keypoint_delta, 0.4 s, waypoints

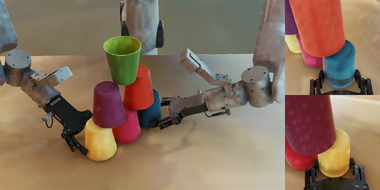R -119 536 477, 75 43 -50, -55 0 -83, 67. L 39 536 565, -89 43 13, 15 1 99, 66. Camera 556, 0 64 77, 100 0 0

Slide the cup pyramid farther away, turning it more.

R500500500494500491506500509 L500500500502502505501503496
